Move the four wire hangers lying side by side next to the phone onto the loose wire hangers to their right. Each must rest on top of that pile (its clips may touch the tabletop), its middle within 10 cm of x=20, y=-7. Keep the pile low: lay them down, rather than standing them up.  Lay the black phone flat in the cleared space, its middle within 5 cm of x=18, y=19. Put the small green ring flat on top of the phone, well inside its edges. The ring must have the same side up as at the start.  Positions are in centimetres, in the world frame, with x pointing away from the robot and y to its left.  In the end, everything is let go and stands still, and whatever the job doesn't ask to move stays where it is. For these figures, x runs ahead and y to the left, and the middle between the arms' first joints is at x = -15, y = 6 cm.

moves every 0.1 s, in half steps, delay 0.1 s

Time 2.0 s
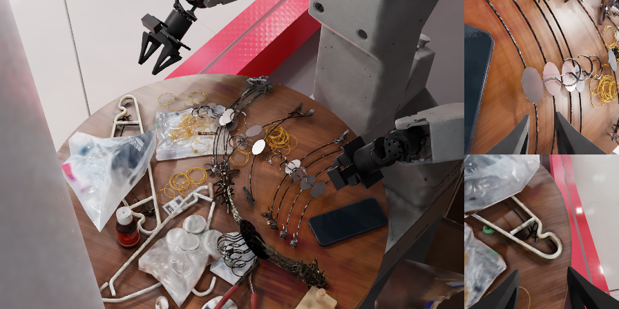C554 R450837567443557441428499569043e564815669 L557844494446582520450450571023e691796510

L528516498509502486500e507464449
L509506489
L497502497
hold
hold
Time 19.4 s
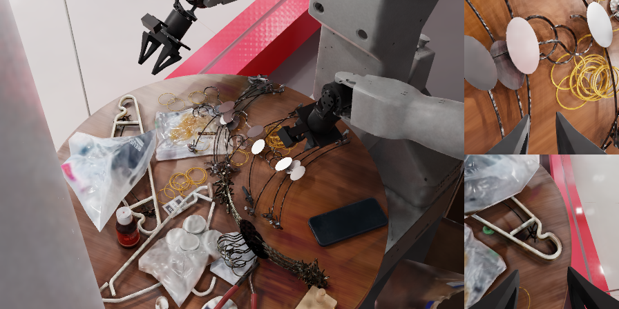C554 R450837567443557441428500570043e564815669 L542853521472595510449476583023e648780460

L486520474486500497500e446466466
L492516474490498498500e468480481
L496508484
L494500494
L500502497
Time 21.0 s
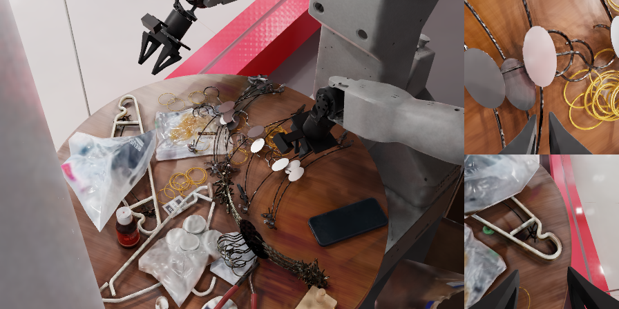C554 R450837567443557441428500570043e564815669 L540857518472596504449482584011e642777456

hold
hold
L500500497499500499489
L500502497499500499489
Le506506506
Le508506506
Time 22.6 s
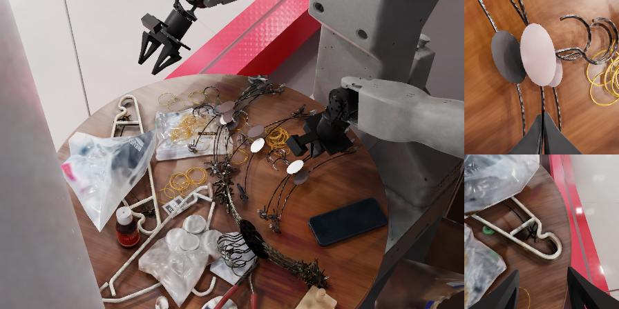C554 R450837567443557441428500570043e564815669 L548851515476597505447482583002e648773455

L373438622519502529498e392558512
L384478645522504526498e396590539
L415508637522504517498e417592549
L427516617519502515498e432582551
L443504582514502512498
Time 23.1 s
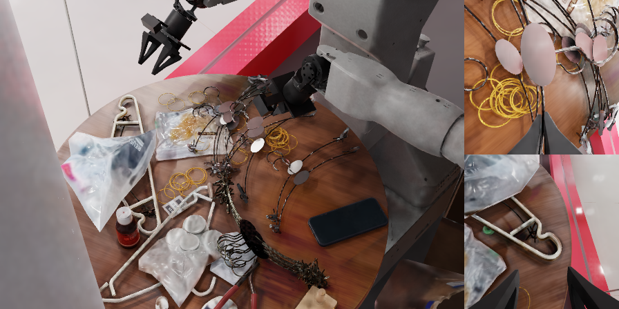C554 R450837567443557441428500570043e564815669 L523842539458589518453462580002e628782458

L465502556508502509498
L480498522503500506498
L493498507
hold
hold
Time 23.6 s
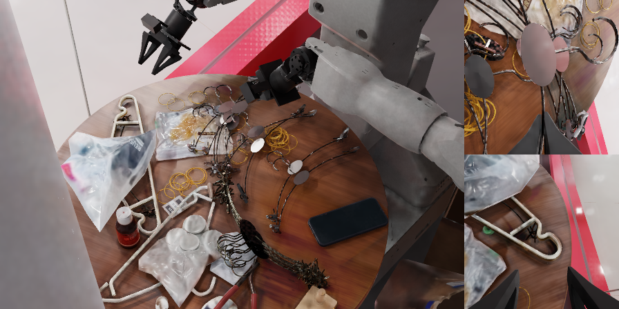C554 R450837567443557441428500570043e564815669 L517842548454586523456455578002e621790463

L494506506503500500498
L493514510503502500498
L485530517503506500498
L478538526506510500498
L480540528506510500498
L484534524506508500498e491528525
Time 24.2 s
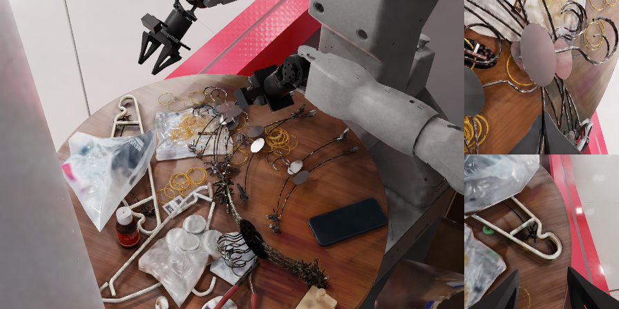C554 R450837567443557441428500570043e564815669 L513849550455585526458454578002e619791464

L488524517503506500498e499526523
L494516517
L497506511
L497500506
L497498503
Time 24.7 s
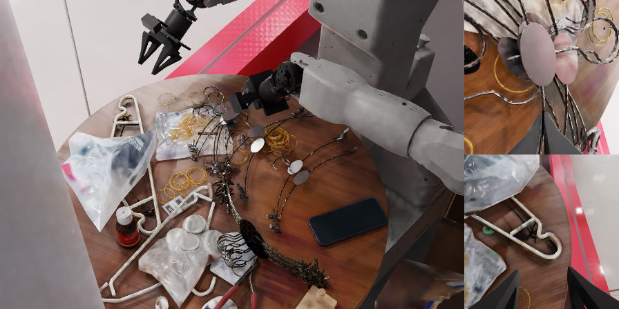C554 R450837567443557441428500570043e564815669 L512854553456585529460453579002e618795468

L497496503
L497496503
L497496503
L497498503
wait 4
L500500500500502500522
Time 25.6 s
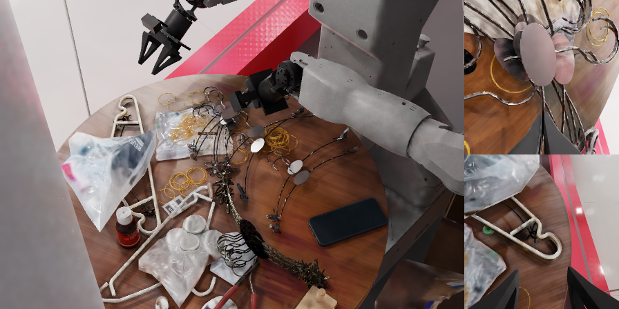C554 R450837567443557441428500570043e564815669 L512854553456585529461452579002e618796468

L500500500500502500522
L500500500500500500516
L501500499
L500500497
hold
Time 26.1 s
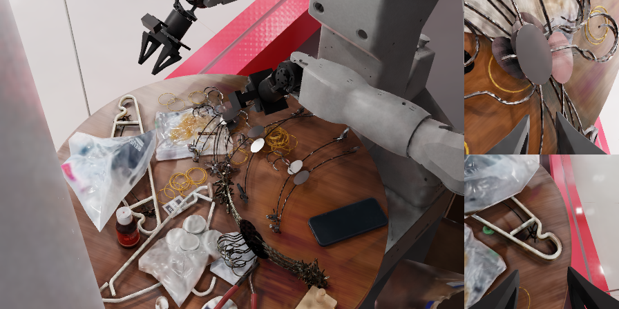C554 R450837567443557441428500570043e564815669 L512854554456585530462452579023e618795468

hold
L510480493
L520460486
L543440461500498500500
L562434438500496500500
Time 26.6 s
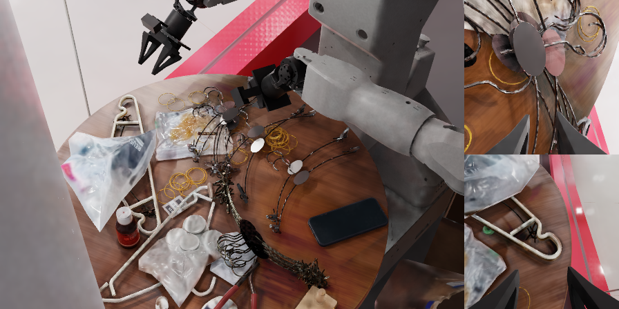C554 R450837567443557441428500570043e564815669 L514849553456584531462451579023e621793466

L581458411500492497500e617444463
L590484397502488496500e636438472
L600500390503486494500e649430479
L614506385504486493500e659416487
L622504375503484494500e668402494
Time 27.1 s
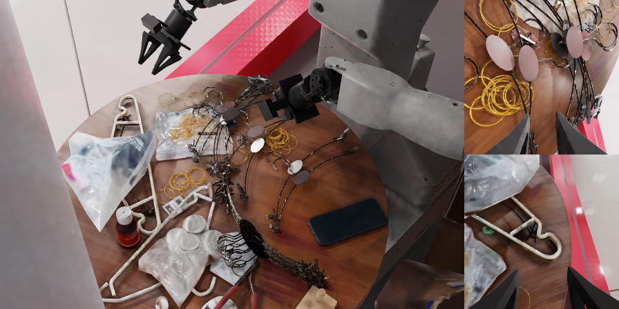C554 R450837567443557441428500570043e564815669 L529840535454584529457451576023e643781459

L627500364503482494500e673386501
L635502354503482494500e677376511
L643504349503482494500e675366521
L617524371503482494500e637398521
L593546395502484493500e599430522
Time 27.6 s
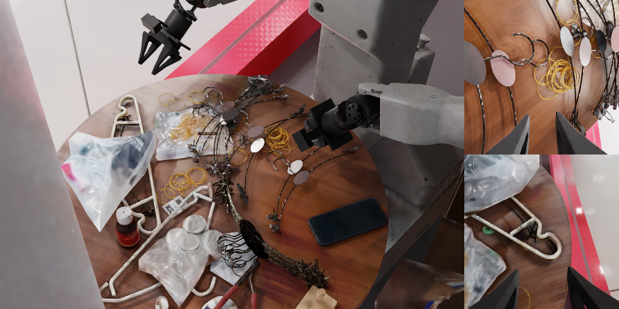C554 R450837567443557441428500570043e564815669 L545841516453584527451449571023e665767459

L562550432500490494500e558466517
L529548472499494493500
L498520510
L491500520
L501502507
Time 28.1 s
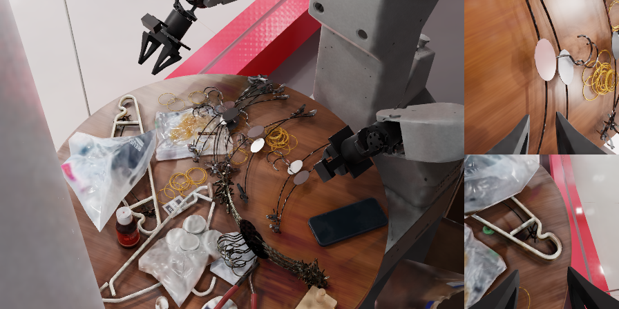C554 R450837567443557441428500570043e564815669 L553848505453585525446450568023e675761461

L504502502
L504502502
L504502502
L504502502
hold
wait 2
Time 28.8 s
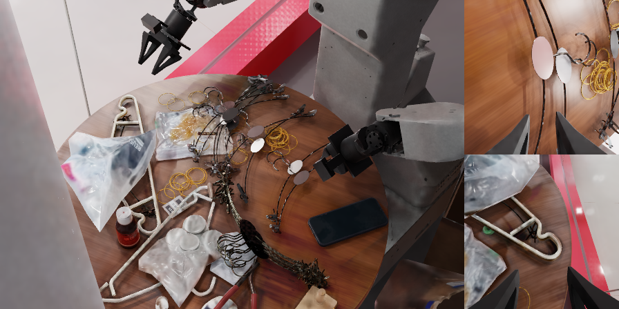C554 R450837567443557441428500570043e564815669 L553848505453585525446450568023e674762461

hold
L493510504
L487522507
L478536515
L473544518
L476538518
L481528515
L486518508
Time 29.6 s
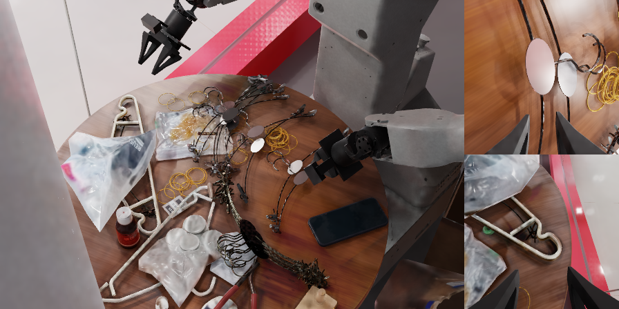C554 R450837567443557441428500570043e564815669 L549856509454585526446450567023e669768461

L490514504
L496506501
L499502501
hold
hold
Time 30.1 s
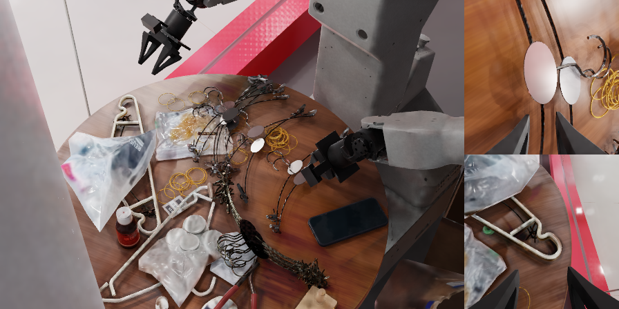C554 R450837567443557441428500570043e564815669 L548858509454585526446450567023e668770462

L497502500499500501476
L497500500499500501476
L499500501500500500490
hold
hold
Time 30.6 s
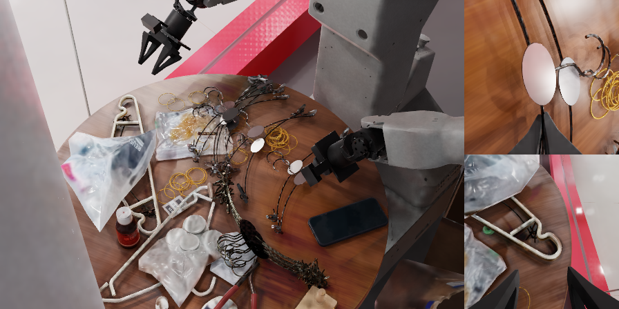C554 R450837567443557441428500570043e564815669 L548858509453585525446450568002e668770462

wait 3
L500476500
L500450500
L487412512501502501498
L469384516501504504498
L430418551505508511498
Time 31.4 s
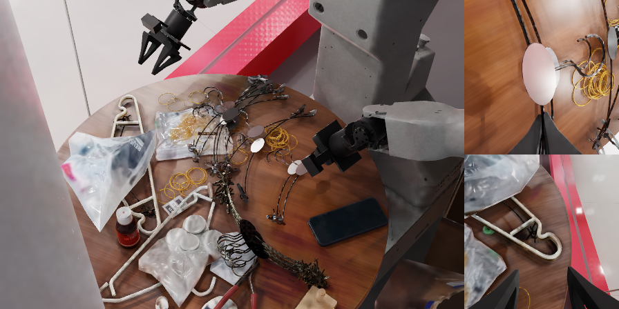C554 R450837567443557441428500570043e564815669 L548848511455585526445450567002e667770461

L406466584510512516498e425576508
L396502611514514514498e402606522
L395510625517516512498e393610533
L400508612514514512498e396596533
L400504601511514512498e399586536
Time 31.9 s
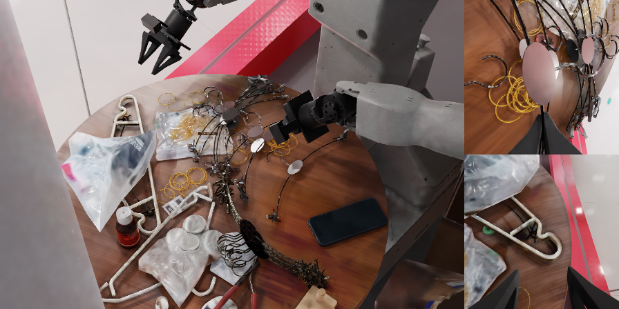C554 R450837567443557441428500570043e564815669 L529841529450578537456440567002e653781462

L419500580510510510498e419566531
L441500562508508509498e440546527
L472498532504504504498
L494500506
L502502493
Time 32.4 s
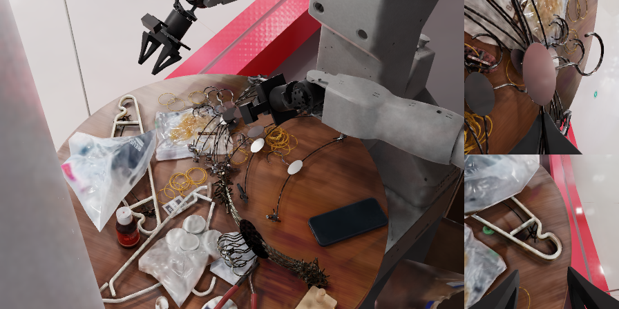C554 R450837567443557441428500570043e564815669 L515842543448573545464434565002e638794468

L502500496
L500500497
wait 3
L496508501501502499498
L490516507503502500498
L481530515504504502498
L477540525508506503498
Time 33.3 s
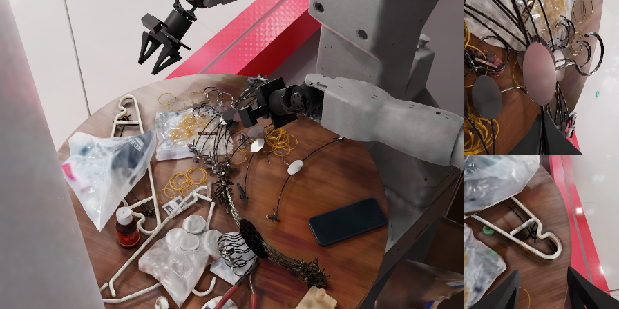C554 R450837567443557441428500570043e564815669 L514844542448573545464434566002e638794468

L480542531507508502498
L484538527506506500498
L487524518506504500498
L490516513
L494506508e497510511
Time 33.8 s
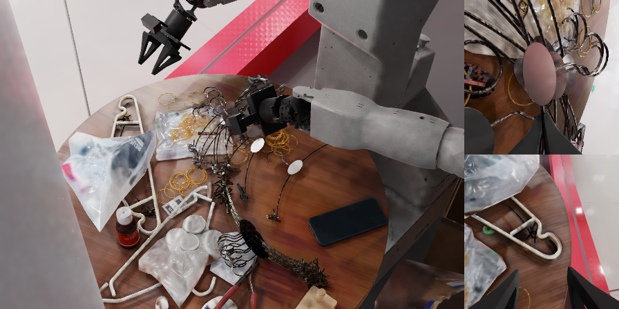C554 R450837567443557441428500570043e564815669 L510854546450570550467430564002e633798471

L497500508e501508510
L500500508
L500500506
hold
hold
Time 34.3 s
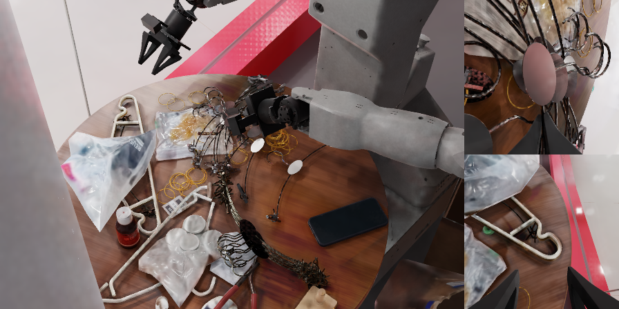C554 R450837567443557441428500570043e564815669 L509854547450570551467430564002e633799472

hold
hold
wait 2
L500500500501500501518
L500500500501500501518
L500500500500500500514
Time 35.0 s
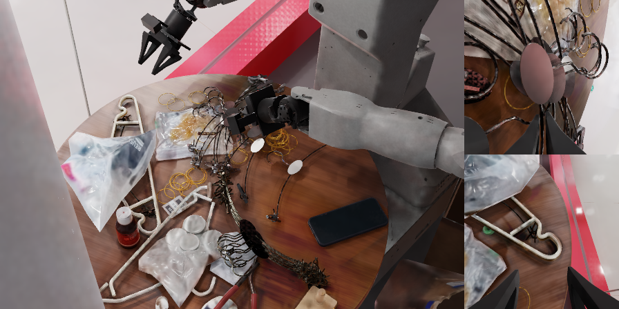C554 R450837567443557441428500570043e564815669 L509853548449569552468429563011e633799472

L503504497
hold
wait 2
L514484486
L528466471
L559448440493496493500
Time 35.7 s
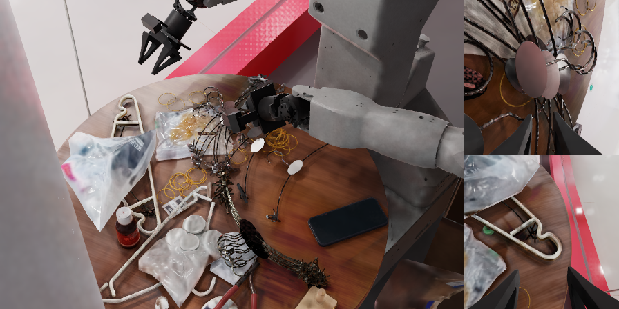C554 R450837567443557441428500570043e564815669 L510852547450569552468430563019e635798471

L582438418488492487500
L600448407476486478500
L614466402468480470500e590436475
L618472409467478468500e582440482
L618480421470478468500
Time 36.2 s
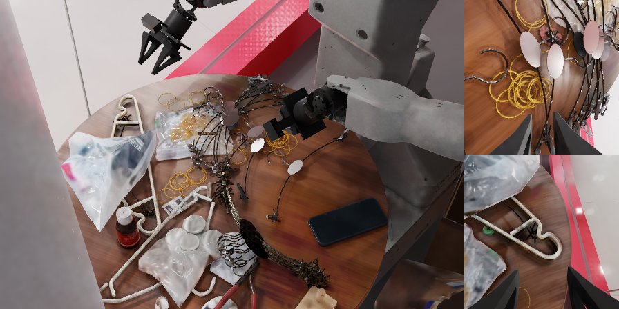C554 R450837567443557441428500570043e564815669 L533841526460587530449452571019e651784463

L587510447478484474500
L548532460483488483500e483432450
L508534470489492491500e464458460
L492532474492494497500e467478474
L485518481e479490487
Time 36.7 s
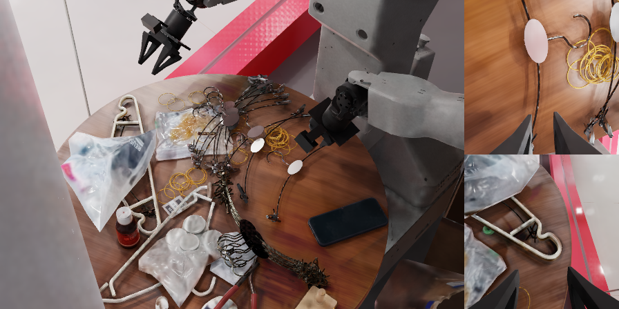C554 R450837567443557441428500570043e564815669 L550846518475596514434472570019e657774459

L486502494
L493496501
L496494504
L496494504
L497496503
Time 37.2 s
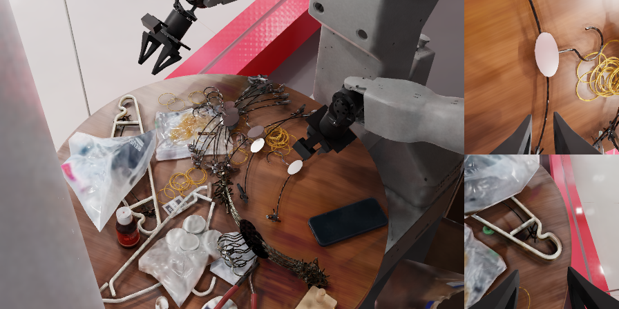C554 R450837567443557441428500570043e564815669 L549848515475596512433474570019e655773457

hold
hold
L493510501
L487522504
L480538508
L480552508
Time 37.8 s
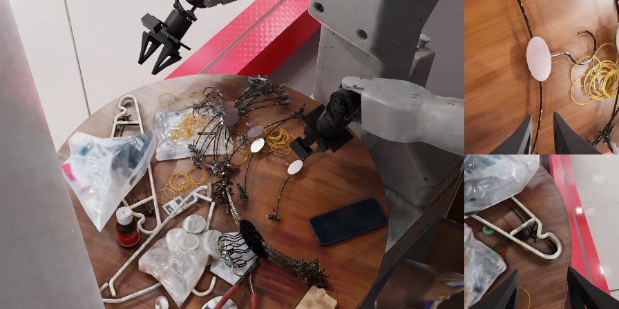C554 R450837567443557441428500570043e564815669 L546850516473596512434472570019e653774457

L490550510
L494538511
L497524506
L500516506
L501510504
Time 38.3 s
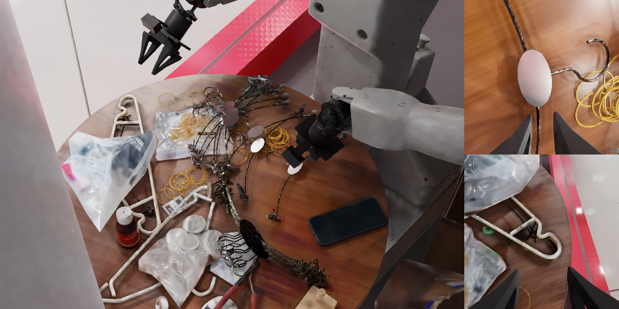C554 R450837567443557441428500570043e564815669 L543858517473596513434472570019e649778459

L504508504
L503504503
L504504502
L504504502
L503504503
L503504503
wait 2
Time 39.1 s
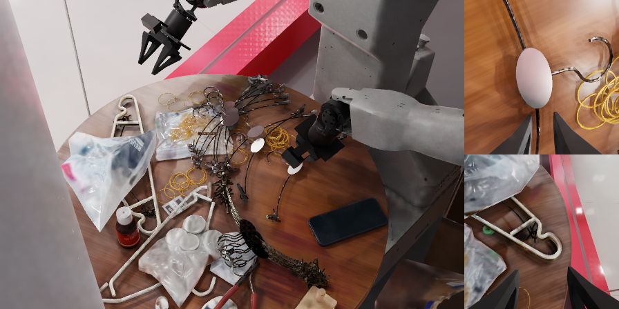C554 R450837567443557441428500570044e564815669 L544859518474596513434472570019e649779459

hold
hold
L502502496500500500481
L503502494500500500481
L504502496500500500494
hold
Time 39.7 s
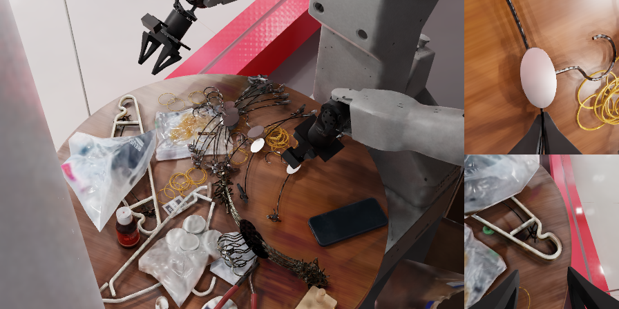C554 R450837567443557441428500570044e564815669 L543859518473596513434472570002e649779459

L503478500
L503456500
L496418501501502501498
L480386500
L436408520508506514498
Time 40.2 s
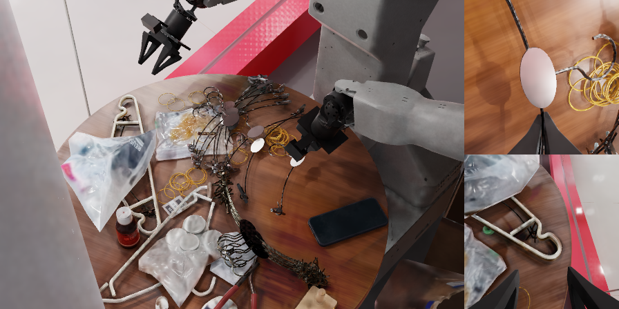C554 R450837567443557441428500570044e564815669 L545851519475596514434472570002e649777458

L401434542514512520498e427500481
L378468558516514526498e415532501
L384496567519516523498
L408508557517512517498
L424508548514510514498
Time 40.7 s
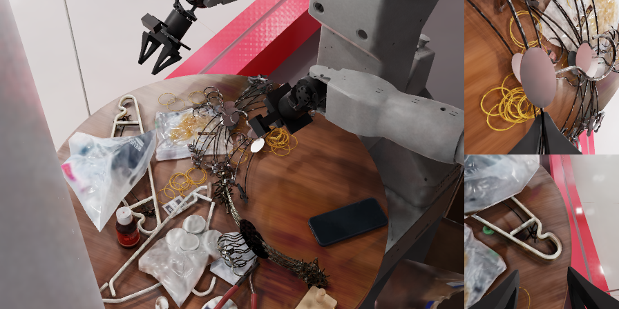C554 R450837567443557441428500570044e564815669 L521841529460587529446452570002e634779456

L444504534510508510498
L460500525507506507498e477528519
L480498511e493520515
L496500510
L504504504
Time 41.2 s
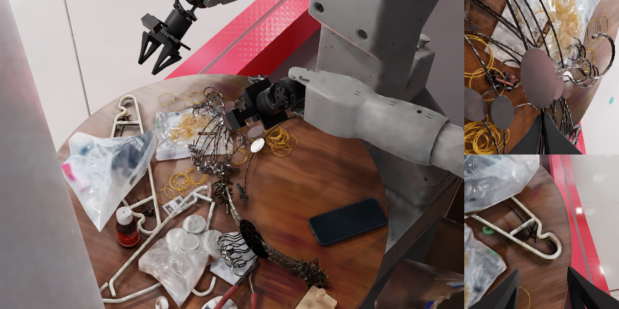C554 R450837567443557441428500570044e564815669 L509841536455582536454444569002e626786460

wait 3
L498506504
L496516504501502501498
L493532510503504503498
L491546511503504503498
L491544514501504501498
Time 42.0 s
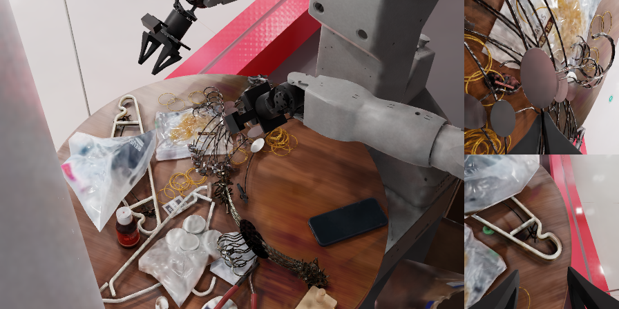C554 R450837567443557441428500570044e564815669 L509846537455581538456443569002e626787461

L491538514501504501498e498528524
L491524511e501526521
L496518510504502502498
L501510507
hold
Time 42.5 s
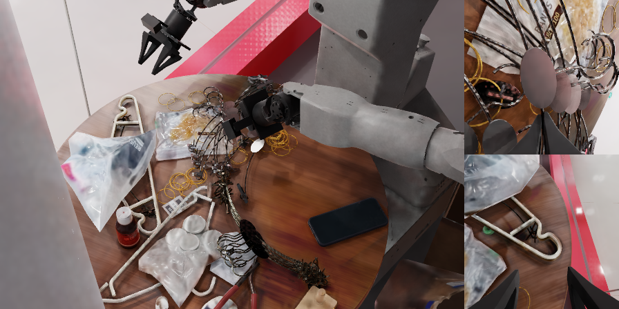C554 R450837567443557441428500570044e564815669 L508853539455579541458441569002e625792465

L497498497
L497498497
L497498497
L496498498
L497498500500500500522
L499498501500500500522
L500500500500500500516
